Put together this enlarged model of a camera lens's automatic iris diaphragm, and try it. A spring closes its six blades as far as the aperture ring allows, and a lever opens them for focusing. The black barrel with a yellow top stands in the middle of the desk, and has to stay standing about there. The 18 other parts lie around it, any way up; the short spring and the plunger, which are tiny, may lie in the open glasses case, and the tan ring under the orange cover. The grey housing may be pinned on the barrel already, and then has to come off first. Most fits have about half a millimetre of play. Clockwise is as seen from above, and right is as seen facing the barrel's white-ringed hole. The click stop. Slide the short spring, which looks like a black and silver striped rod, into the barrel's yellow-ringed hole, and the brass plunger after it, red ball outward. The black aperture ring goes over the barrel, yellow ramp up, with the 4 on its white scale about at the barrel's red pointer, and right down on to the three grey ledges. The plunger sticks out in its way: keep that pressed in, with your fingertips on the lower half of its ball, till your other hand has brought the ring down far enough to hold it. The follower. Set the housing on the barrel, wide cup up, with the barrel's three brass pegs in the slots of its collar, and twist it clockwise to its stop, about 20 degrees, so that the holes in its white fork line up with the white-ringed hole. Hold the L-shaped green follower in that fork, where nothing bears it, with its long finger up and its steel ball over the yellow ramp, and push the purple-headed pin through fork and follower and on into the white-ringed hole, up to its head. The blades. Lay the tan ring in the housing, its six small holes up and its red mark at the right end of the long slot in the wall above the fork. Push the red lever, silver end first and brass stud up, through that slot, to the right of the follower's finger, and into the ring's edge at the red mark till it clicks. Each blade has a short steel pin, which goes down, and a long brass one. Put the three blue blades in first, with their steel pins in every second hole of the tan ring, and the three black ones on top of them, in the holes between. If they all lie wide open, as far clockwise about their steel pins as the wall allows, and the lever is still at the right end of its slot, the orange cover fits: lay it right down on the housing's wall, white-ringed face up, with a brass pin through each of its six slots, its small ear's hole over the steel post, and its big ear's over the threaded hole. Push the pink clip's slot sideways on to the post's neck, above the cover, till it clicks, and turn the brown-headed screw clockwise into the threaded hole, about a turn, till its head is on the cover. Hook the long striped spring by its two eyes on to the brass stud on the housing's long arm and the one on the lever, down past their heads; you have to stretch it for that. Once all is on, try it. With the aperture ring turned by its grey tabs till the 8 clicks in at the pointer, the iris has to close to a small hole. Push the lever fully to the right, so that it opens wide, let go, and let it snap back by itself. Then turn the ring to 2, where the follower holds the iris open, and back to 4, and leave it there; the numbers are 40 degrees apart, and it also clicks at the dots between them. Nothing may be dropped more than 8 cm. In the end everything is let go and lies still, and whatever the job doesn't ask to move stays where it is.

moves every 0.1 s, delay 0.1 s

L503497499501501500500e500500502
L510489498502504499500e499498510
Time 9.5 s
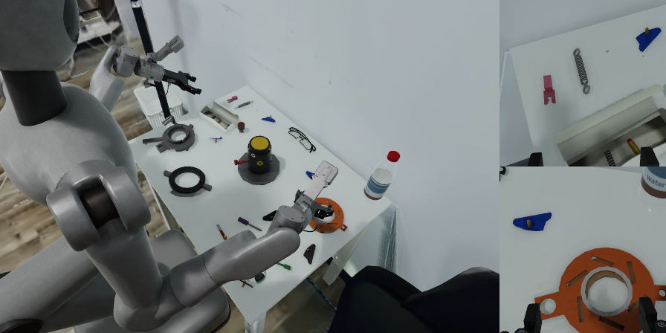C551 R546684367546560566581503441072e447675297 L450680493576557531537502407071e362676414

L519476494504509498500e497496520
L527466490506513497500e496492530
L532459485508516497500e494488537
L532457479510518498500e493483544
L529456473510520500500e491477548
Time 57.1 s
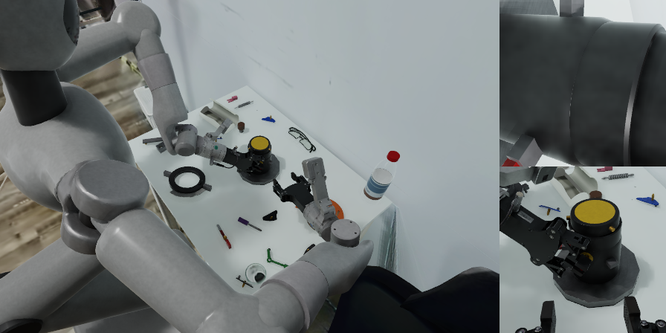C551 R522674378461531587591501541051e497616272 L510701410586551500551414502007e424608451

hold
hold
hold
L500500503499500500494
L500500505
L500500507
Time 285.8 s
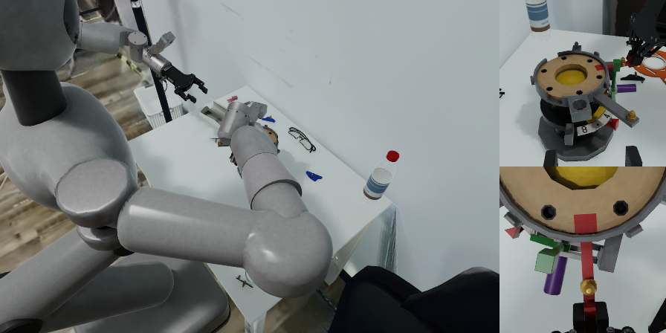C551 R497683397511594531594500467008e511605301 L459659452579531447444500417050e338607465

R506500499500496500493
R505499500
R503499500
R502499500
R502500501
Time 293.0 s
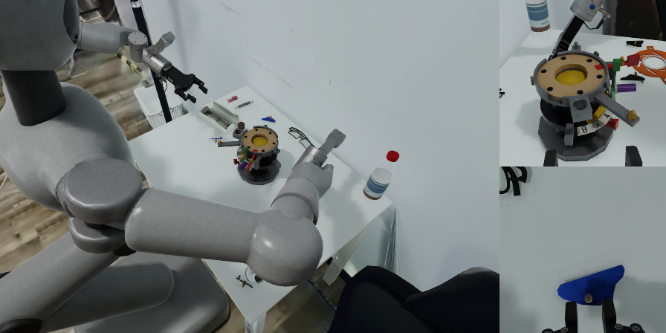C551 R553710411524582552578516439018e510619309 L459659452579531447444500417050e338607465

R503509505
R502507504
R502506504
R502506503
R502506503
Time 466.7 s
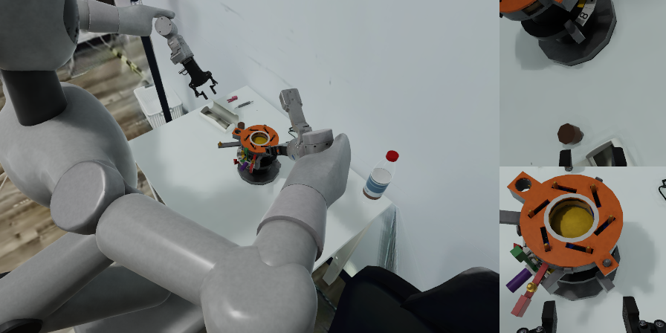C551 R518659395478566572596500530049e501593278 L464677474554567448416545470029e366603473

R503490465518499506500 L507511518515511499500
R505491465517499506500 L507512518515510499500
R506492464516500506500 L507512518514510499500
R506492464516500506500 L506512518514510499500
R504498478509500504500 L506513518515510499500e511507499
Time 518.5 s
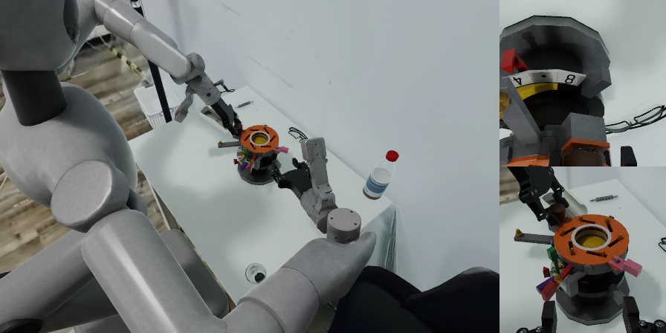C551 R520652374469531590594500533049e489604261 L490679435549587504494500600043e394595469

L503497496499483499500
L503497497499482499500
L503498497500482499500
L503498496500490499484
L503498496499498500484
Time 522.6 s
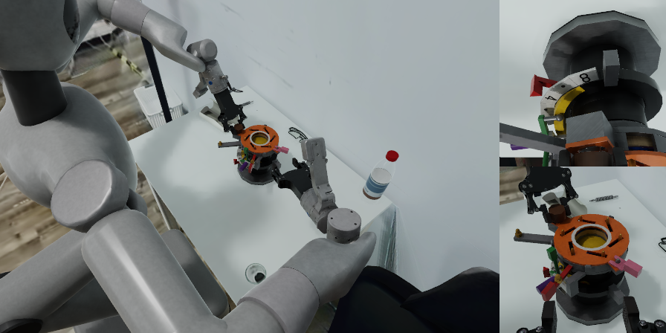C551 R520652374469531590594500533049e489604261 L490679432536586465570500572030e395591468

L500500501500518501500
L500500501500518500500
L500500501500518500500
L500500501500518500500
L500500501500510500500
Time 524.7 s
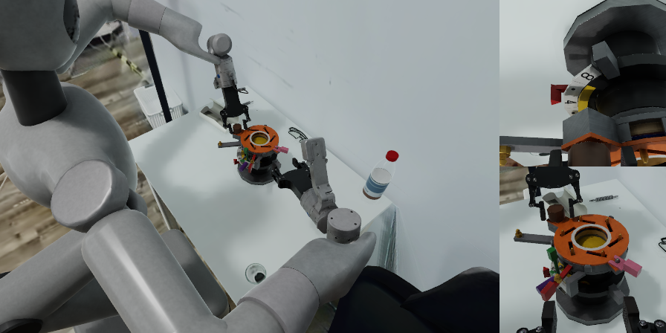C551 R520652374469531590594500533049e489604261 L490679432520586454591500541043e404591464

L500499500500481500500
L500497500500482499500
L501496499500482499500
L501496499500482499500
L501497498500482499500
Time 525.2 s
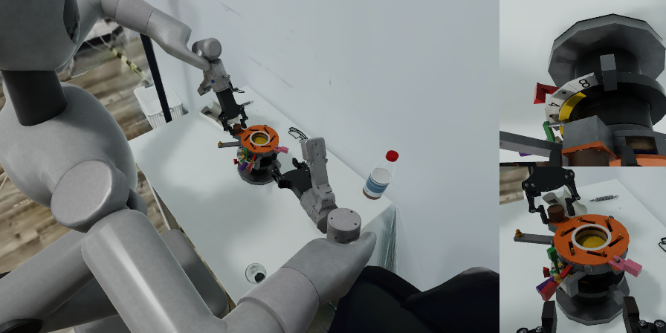C551 R520652374469531590594500533049e489604261 L490680433534587464572501570043e397590467

L501497498500482499500
L500498498500482499500
L501498498500482499500
L500498498499482500500
L500497498499482500500
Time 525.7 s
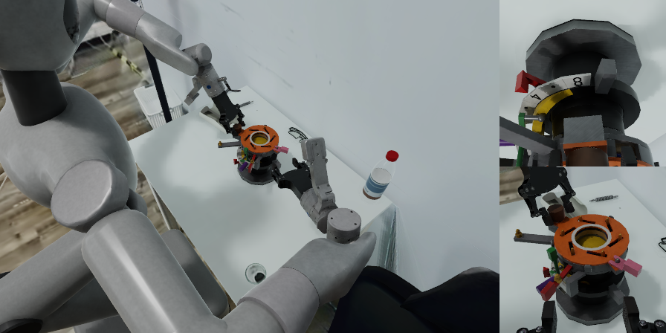C551 R520652374469531590594500533049e489604261 L490680433545587479543500590043e392594470

L501498499500482499500
L501498498500482499500
L501498498500482499500
L501497498500482499500
L501498497500482500500
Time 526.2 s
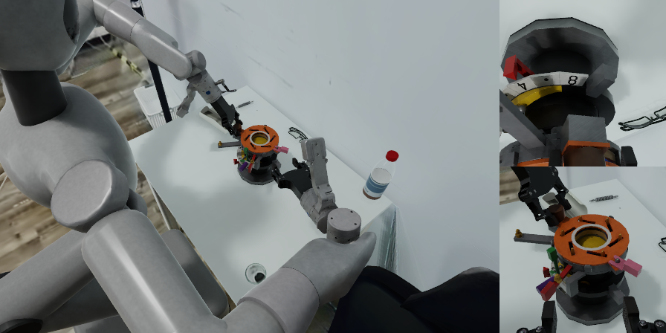C551 R520652374469531590594500533049e489604261 L490679434550587496508500600043e392597470

L501498498500482500500
L502498497500483499500
L501498497500483499500
L501498497500482500500
L501498498500482500500
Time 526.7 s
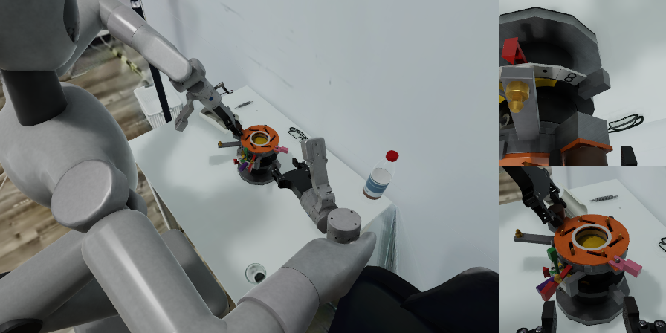C551 R520652374469531590594500533049e489604261 L490679435548587513473500596043e397598469

L502498498500490499483
L502498498500498499483
L501498500500500499489
L501498500
hold
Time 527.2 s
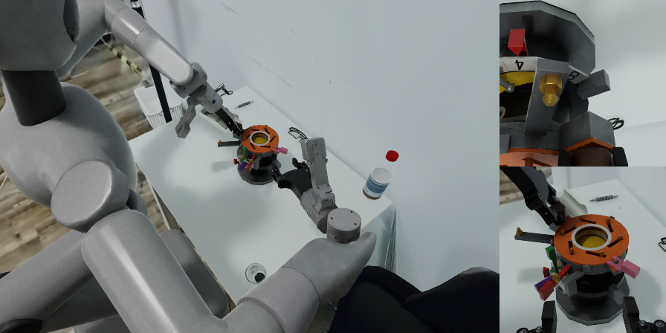C551 R520652374469531590594500533049e489604261 L490679434546587519462500592030e401599467

L501498499
L501498499500500500506
hold
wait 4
L501499500500508500500
L501499499500516500500
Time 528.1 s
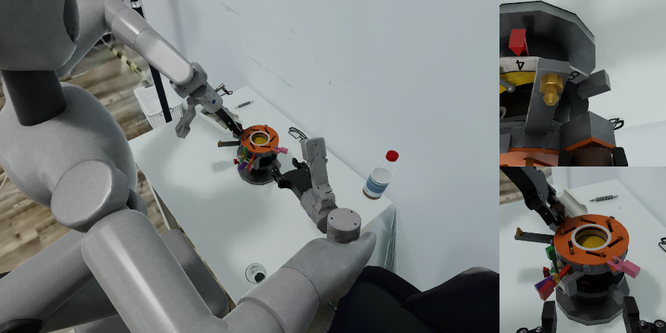C551 R520652374469531590594500533049e489604261 L490679434546587518464500593030e400599467

L500500502500518499500
L500500502500518499500
L499500501500518500500
L499500502500518500500
L499500502500518500500
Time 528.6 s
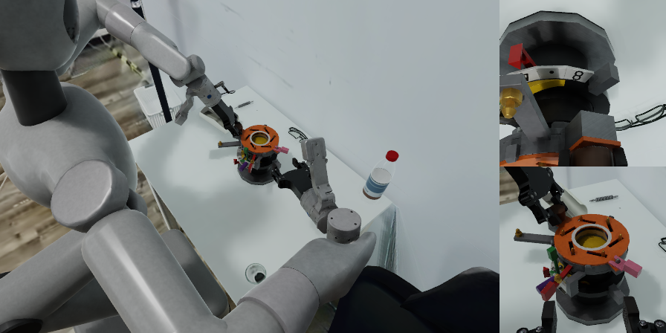C551 R520652374469531590594500533049e489604261 L491679433550587501499500600030e394598470

L500500502500518500500
L500500502500518500500
L500500502499517500500
L500500501499517500500
L500500501500518500500
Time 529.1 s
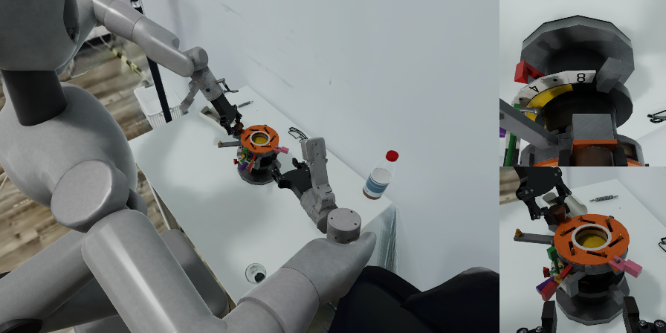C551 R520652374469531590594500533049e489604261 L490679432547587483533500594030e391596470

L500500501500518500500
L500500501500518500500
L500500501500519500500
L500499501500519500500
L500499501500518499500
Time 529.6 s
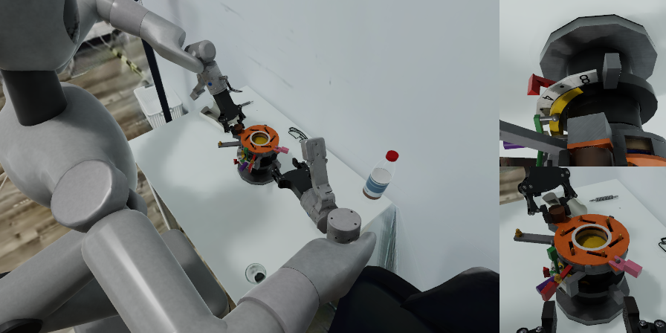C551 R520652374469531590594500533049e489604261 L490679432538587467564501577030e394593469

L500499500500518499500
L500499500500519500500
L500500500500519500500
L500500500500519500500
L500500500500519500500
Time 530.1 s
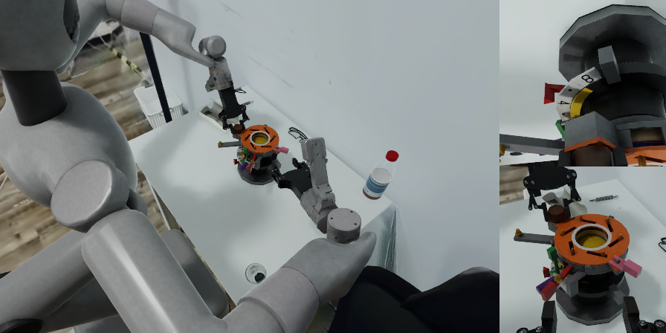C551 R520652374469531590594500533049e489604261 L490679432525586456587500550030e400591466

L500500500500510500500
hold
hold
hold
L500500500500500500514
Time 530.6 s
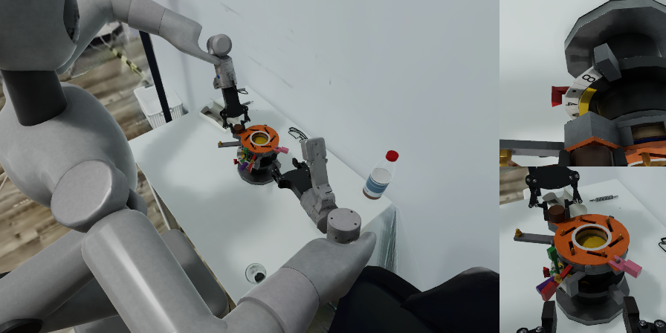C551 R520652374469531590594500533049e489604261 L490679432519586454592500539030e404592465

L500500500500500500514
L499501501501501500510
hold
L499501501
L498502501
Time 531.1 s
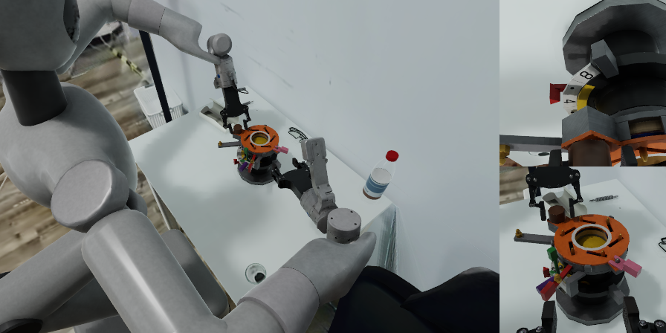C551 R520652374469531590594500533049e489604261 L490678432520586454592499538043e404591465

L498502501
L498502501
L498502501
L498502501
L498502501
L498502501
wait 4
L500500500500492500500
L501500499500484500500
L501499499499483500500
L502497499499484500500
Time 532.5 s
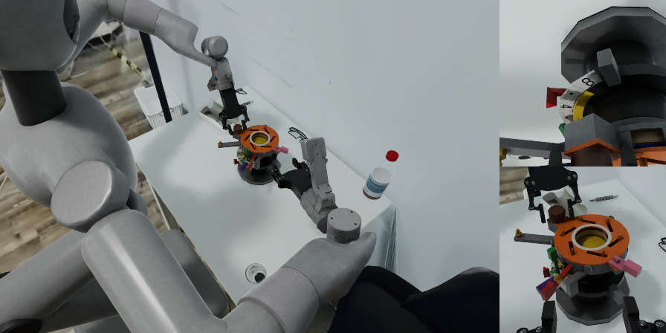C551 R520652374469531590594500533049e489604261 L490680432525587457586500552043e401591466

L503496499500483499500
L502496498500483499500
L501496498500483499500
L502496498500483499500
L502497498499484499500
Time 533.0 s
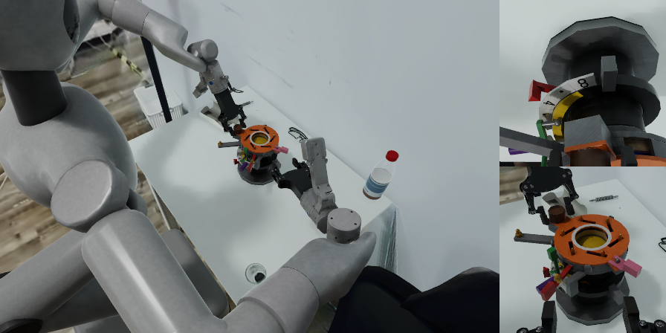C551 R520652374469531590594500533049e489604261 L490680433538587468564500577043e394592469

L502498498499484499500
L502498498500483499500
L502497498500483499500
L501497497499491499483
L501497498499499500483
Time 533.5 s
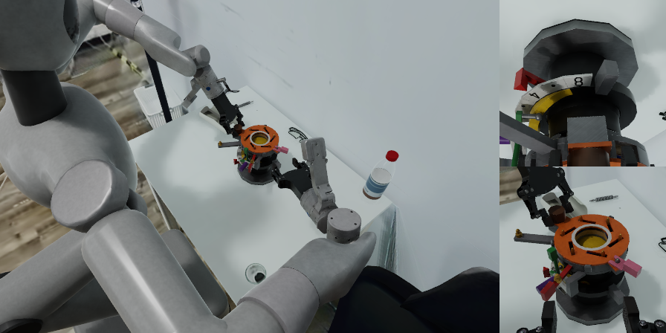C551 R520652374469531590594500533049e489604261 L490680433546587481539500592040e391595470

L502497499500500500489
L503497499
L503497500
L503497500
L503497499500500499506
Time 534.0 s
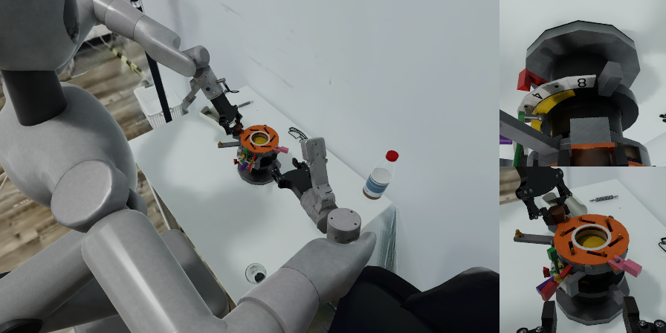C551 R520652374469531590594500533049e489604261 L490680433545587481538500592031e391596470

L503497499
L503497500
L503497500
L503497500
L503497500
L503497499
L503497499
L502497500
L502497499
L502497499
L502497499
L502498499
L502498499500507499500
L501498499500515499500
L501499499499517500500
L500500500500517500500
L499501500500517500500
L499501500500517501500
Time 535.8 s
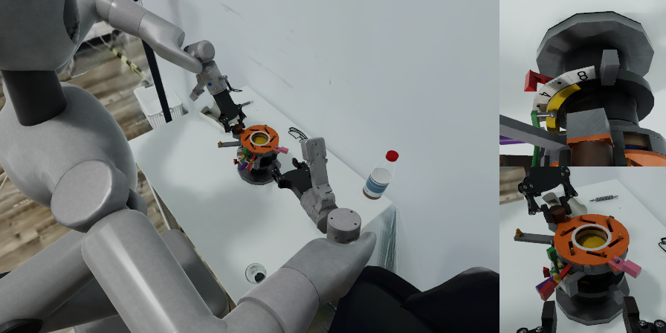C551 R520652374469531590594500533049e489604261 L491679432540586468562500578029e393593469

L499502501501517501500
L499503502501517501500
L498503502500517501500
L497503500500517501500
L497504500501517501500
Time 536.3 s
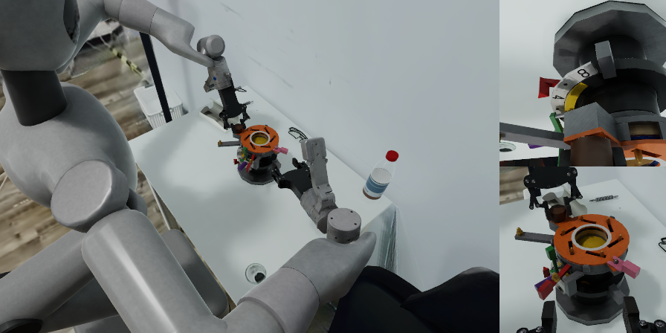C551 R520652374469531590594500533049e489604261 L491678432528586457584500554029e399591467

L497504500500517501500
L498504500500510501500
L498504500
L498504500
L498504500
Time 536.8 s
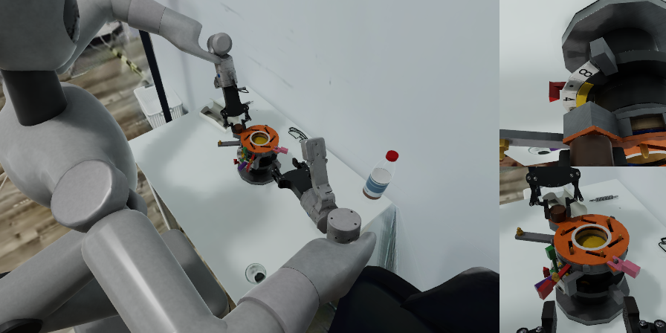C551 R520652374469531590594500533049e489604261 L491678432520586453592499538030e404591464

L498504500
L498504500
L498504500
L498504500
L498504500
L498503500
L498503500
L498504500
L498504500
L498503500500500501514
L498503500500500501514
L498503501500500501510
L498502501
L498502501
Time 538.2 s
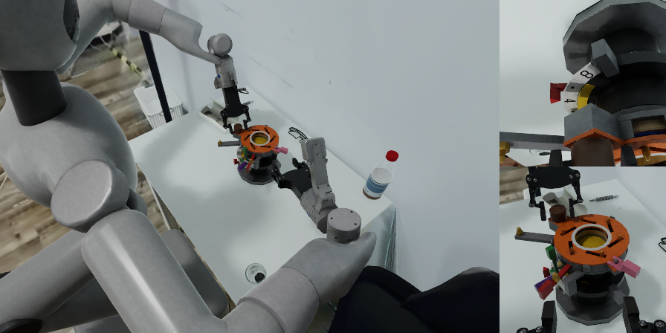C551 R520652374469531590594500533049e489604261 L490678432519586453593500538043e404591464

L499502501
L499502500
L498502500
L498501501
L498501501
L498502501
L498502501
L498501501
L498501501
L498501501
L498501501
L498501501
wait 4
R507511494500500499460 L500491500
R515522487500500497460 L500482500
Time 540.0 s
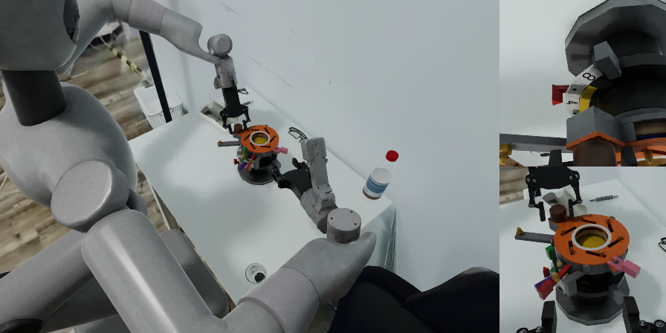C551 R521653374469531590594499533043e489604261 L490678432519586453593501538043e404591464

R516528485499501498469 L502479500
R509532490500500498487 L506480497497496498507
R504536493501500498500 L510480494493492496507
R502536495 L510482494492493496505
R492534501501499500500 L511485495491492496500
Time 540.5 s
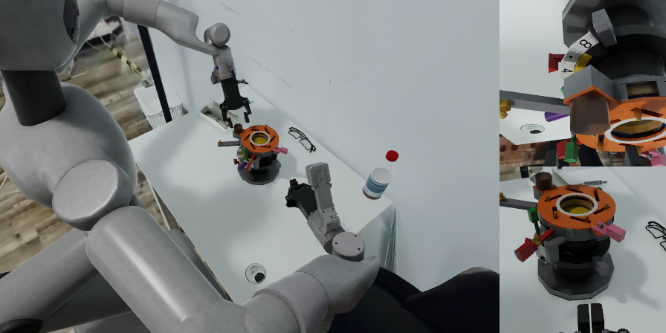C551 R526666369471531591594494532002e494604266 L491670431524583450590502545049e401589465

R483533507503499500500e509512511 L512488496491490496500
R481531508502499502500e507515509 L510490497492491497500
R477528509502500504500 L510489498491492497500
R473524513503500503500 L512488499491491497500
R471520514503499503500 L511489500492491497500
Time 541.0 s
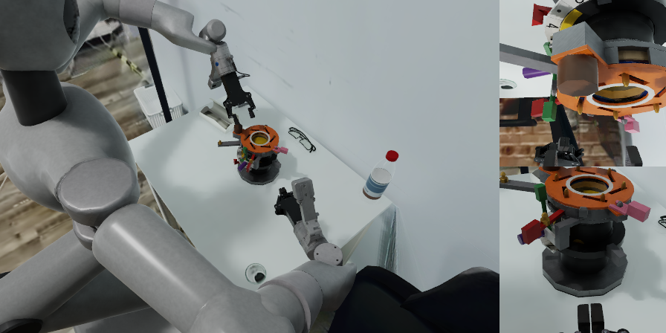C551 R519680373471525592594492532002e498608271 L496664429536573442581506558050e397591468

R470517515503499504500 L510488501492491497500
R469515517503500504500 L510489503491490498500
R470514516503500504500 L510489503492490498500
R470512517503500504500 L510490505492490498500
R468511518503500504500e503516509 L509489506491490498500
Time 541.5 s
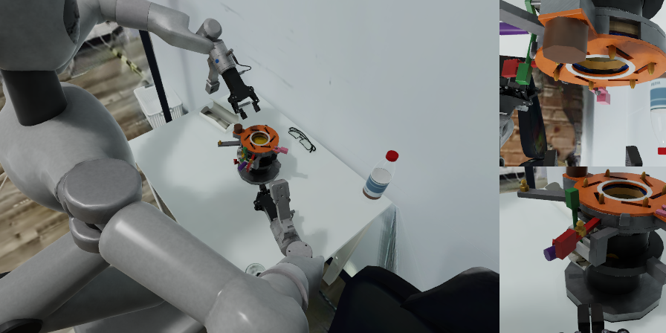C551 R506687382471517594595495531002e501613277 L501659431549563439570513570050e393595470

R468509517503499504500e502516508 L508490507492490498500
R470508517503500505500 L508490508493490498500
R469507520503501505500 L508490508492490499500
R470506520503500504500 L508491508492490499500
R481503511502499502500 L508490512491488499500
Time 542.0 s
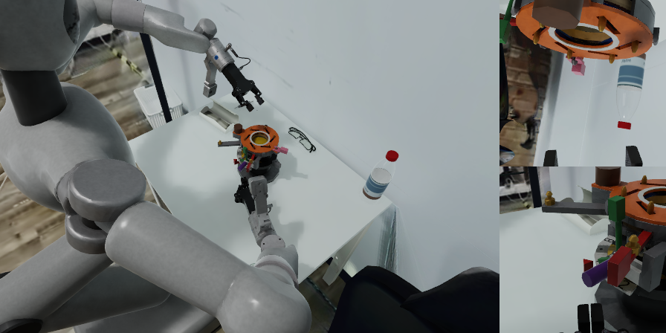C551 R492691392471510595596499529002e503619282 L505655435562553441556523580050e388598471

R493501503 L508489515489486500500
L507491518488485500500
L506492519488485500500
Re497503495 L504494521489485501500
Re497504495 L504494521489485502500
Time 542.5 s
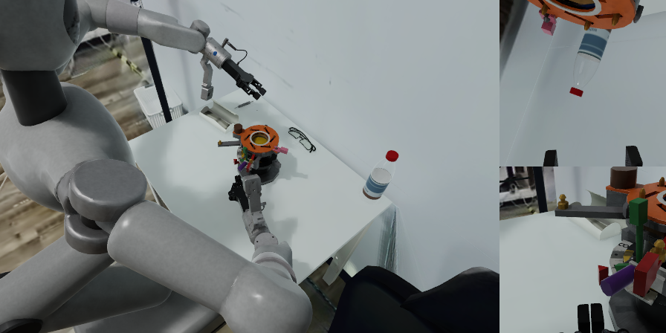C551 R488691393470509595595499530002e503621284 L508651444576542450533541585050e382602473

R500501498 L502496521488485502500
L501497522488486502500
L499499523488486503500
L498500522489485504500
L496502521489486504500
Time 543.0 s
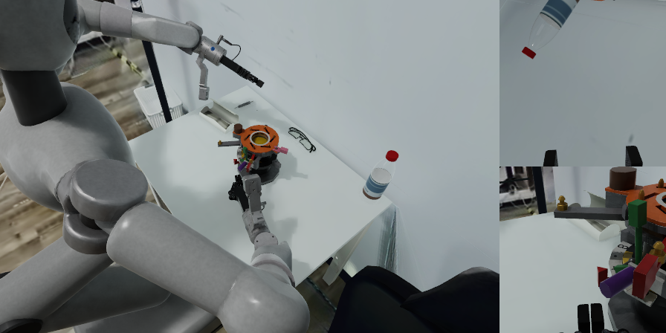C551 R488691393470509595595499530002e503622283 L508650456585538464507561579050e376604473

L495503521488487503500
L494505522488486504500
L492506521488486505500
L491506519487487505500
L490507518487487505500
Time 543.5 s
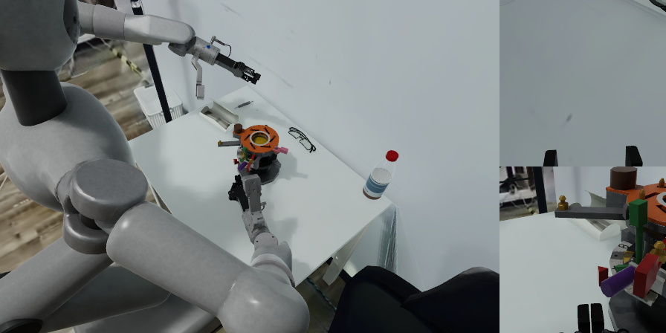C551 R488691393470509595595500530002e503622283 L505654466589539477482577562050e370606473

L489508516487488506500
Re497503496 L488509515487488506500
Re497504496 L487510514487489506500
L486511512486489506500
L485511510486489506500
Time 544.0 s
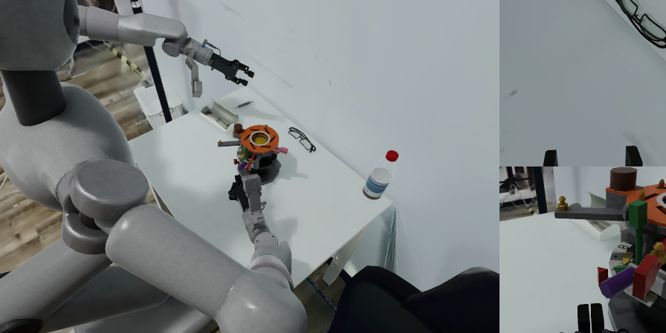C551 R488691393470509595595499530002e502623282 L498660474588545486461586534050e365608473

L484512508486490506500
L483512507486490506500
L483511506486490507500
L483510502485491507500
L484509500485492506500
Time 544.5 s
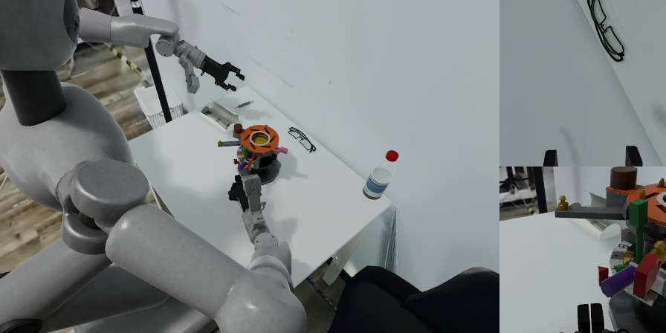C551 R488691393470509595595500530002e502623282 L489667477584553489447585501050e359608472

L483509498485492506500
L483509497484492506500
L483508495484493505500
L483507493484494505500
L483505491483494505500
